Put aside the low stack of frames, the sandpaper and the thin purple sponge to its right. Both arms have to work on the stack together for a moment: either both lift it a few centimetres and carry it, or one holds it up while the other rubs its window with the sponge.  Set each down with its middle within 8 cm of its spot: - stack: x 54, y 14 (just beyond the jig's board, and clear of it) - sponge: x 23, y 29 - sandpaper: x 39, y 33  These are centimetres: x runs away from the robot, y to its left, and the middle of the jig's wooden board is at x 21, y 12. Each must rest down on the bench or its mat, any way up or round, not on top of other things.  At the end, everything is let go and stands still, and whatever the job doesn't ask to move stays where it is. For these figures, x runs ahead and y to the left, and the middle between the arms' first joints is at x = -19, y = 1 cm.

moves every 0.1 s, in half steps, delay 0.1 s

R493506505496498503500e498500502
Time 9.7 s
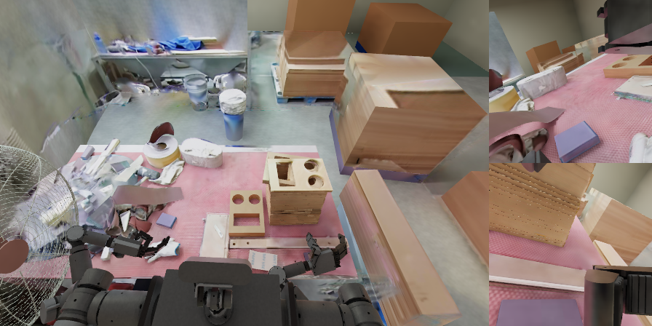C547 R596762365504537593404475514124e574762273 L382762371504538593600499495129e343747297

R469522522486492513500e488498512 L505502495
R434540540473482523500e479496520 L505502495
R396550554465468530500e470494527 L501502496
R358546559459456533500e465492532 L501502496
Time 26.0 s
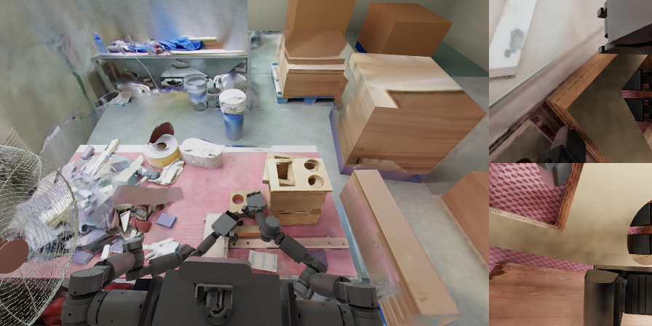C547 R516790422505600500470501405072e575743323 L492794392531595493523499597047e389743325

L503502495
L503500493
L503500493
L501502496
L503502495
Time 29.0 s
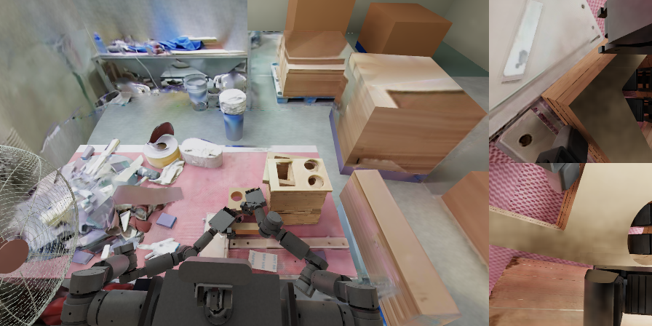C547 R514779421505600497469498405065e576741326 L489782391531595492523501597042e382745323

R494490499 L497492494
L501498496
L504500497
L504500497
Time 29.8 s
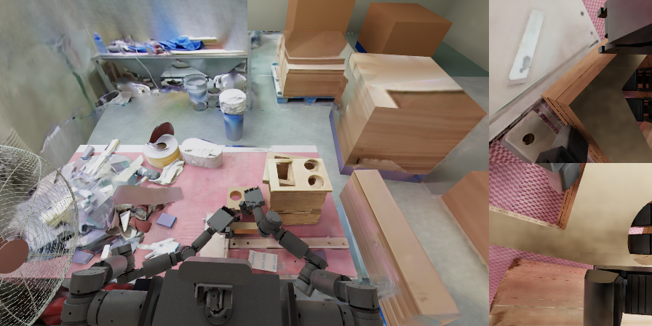C547 R513778420505600497469498405064e575740327 L488780390531595492523501597042e380746321

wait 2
R488500500502494500490 L497500492500494500490
R475500498502488500490 L492500489500488500490
R471500497500484500490 L491500485498486498490
R471500497500484500490 L491500485498486498490
R471500497500486500490 L491502485498486498490
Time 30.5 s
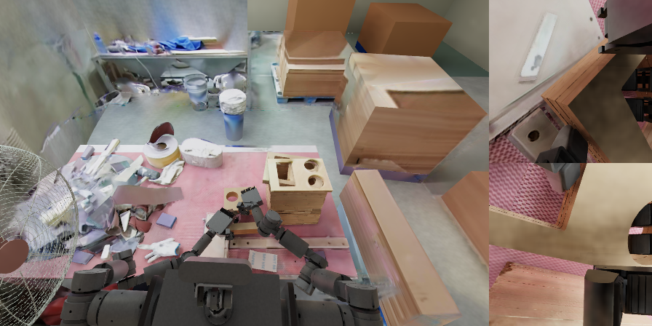C547 R508777420506600498478499403064e576739328 L486780388531595495515501599043e382749316

R473500497500486500490 L491502485500486498490
R471500497500484500490 L491500485500486500490
R471500497498484500490 L491500485500486500490
R471498497498486500490e494496501 L491500485500484500490
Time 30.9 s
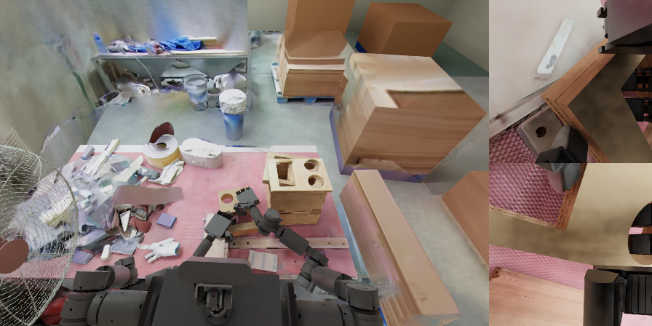C547 R502778420507600499489500401064e576737330 L484780386532595498504501600043e385753310

R469498495500486502490e492498499 L492500487500484500490
R468500493499486504490 L491500485500486500490
R471500497498486502490 L491500485500486498490
R481512497492492499490 L494504491491492495490
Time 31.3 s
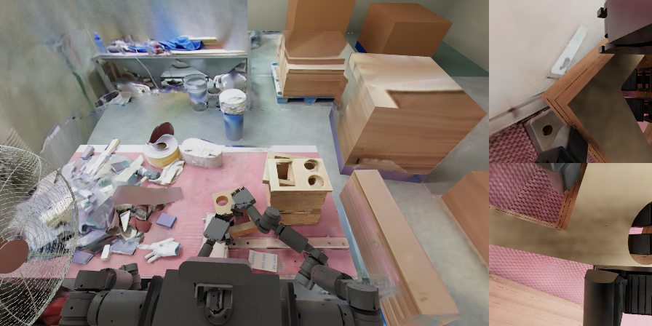C547 R496778419507600499501499400064e575734332 L482780383532595502492500600042e388755304

R492524499485498494490 L497506496485498494490
R496526501483500495490 L500508498483500493490
R494524501483500495490 L500508498481500493490
R496514501489500498490 L500504498489500496490
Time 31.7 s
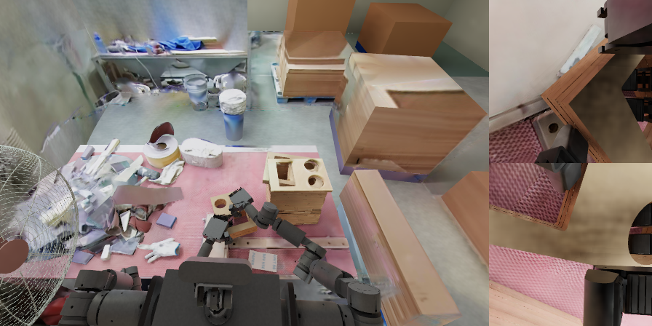C547 R495782419510599489501489401064e573729336 L481782382535593493491511599042e390756302

R496496501498500500524
R498498498498500500524e497508494
R500488500498500500530e500504498
R498476502498500502511
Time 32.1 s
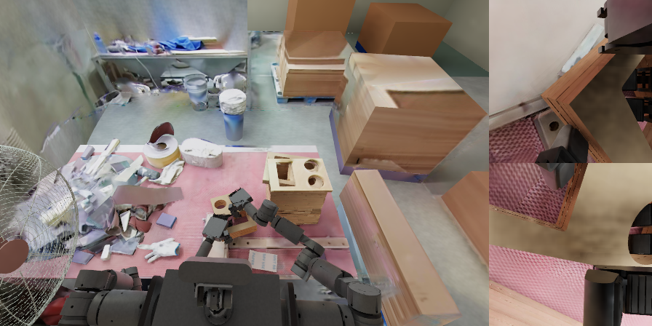C547 R495783419512598486502486401076e571726337 L481782382536593491491513599042e390756301

R501472504
R498478502
R504484501503504504500
R510480500505506505500
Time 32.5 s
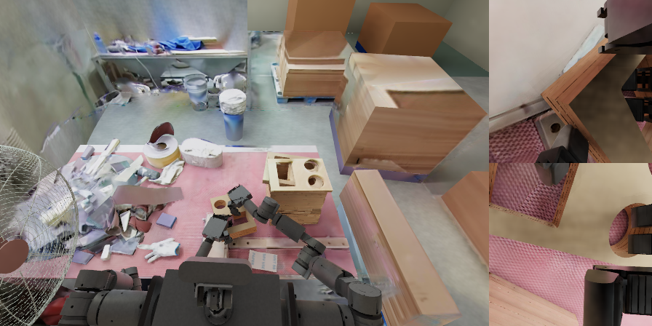C547 R493776420510599488503488401080e572725338 L480782382536593491491514599042e390756301

R512476500505506505500
R514476500505506505500
R512476500505506507500
R512480500505506505500
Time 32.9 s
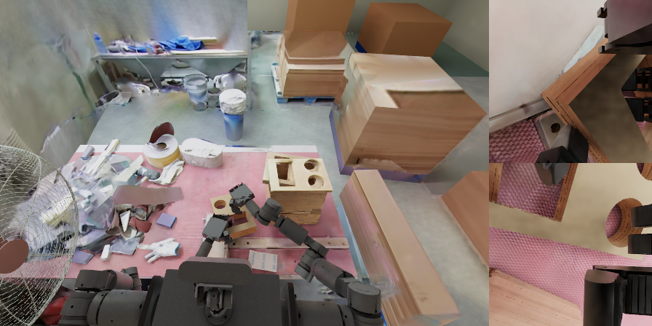C547 R496771420506599492499492400080e575729336 L480782382536593491490514599042e390756301

R517490495505506505500 L500500512
R525498490505504505500 L496498525503500504490
R529504489503504504500 L495496529505500505490
R529502489503506506500 L495496529505500505490
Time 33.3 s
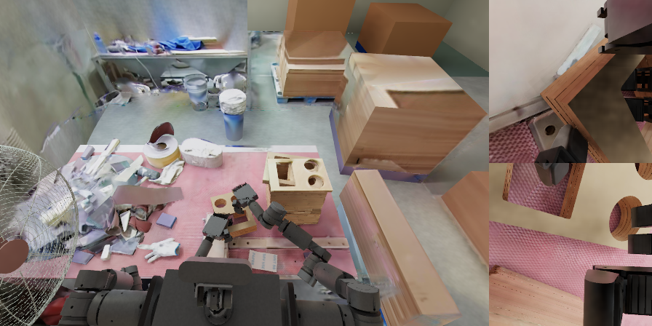C547 R499769419503600496497496400080e579734333 L480782385535593491491513599042e390755303

R527500489505506505500e518534473 L493498530505500505490
R529502489505504505500 L495498529505498505490
R526500487505504505500 L495496529505498505490
R527502489503506504500 L495496527505500503490
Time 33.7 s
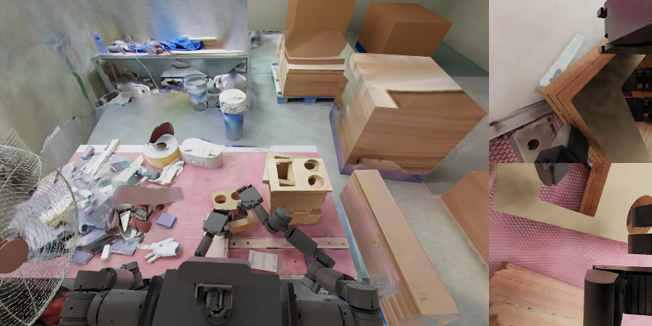C547 R505768416499600500493500400080e583740328 L480782391532594494490510599041e391754306

R518502487 L492498526
R513504482500502502500 L490500526503498504490
R513502480 L489500528
R513504480 L489500528
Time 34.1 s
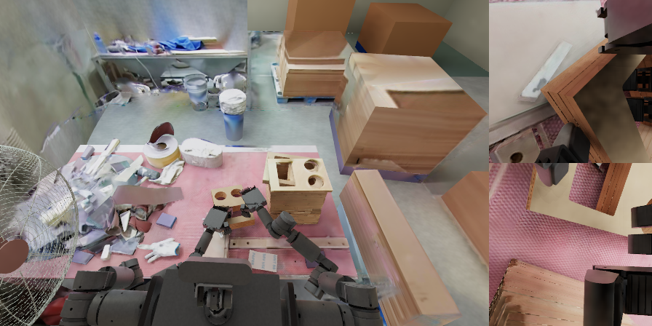C547 R509768413497600502491501400080e587744324 L478781397531595496489508599039e391753310

R513504480500502502500 L489500530500498502490
R513504480 L489500528
R513504480 L489500528500498502490
R511502480 L488500526
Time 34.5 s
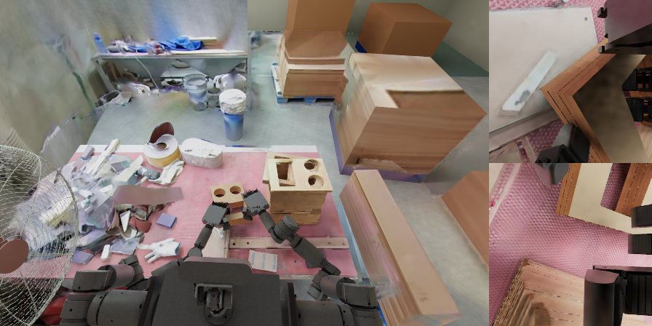C547 R511768409496600502490502400080e589746321 L477781402531595496488508599039e391751313

R511502480500500502500 L488500526500498502490
R513504480e508518474 L489502528
R513506480500502502500e503518473 L489502528500496502490
R511504480 L489500528e508496509
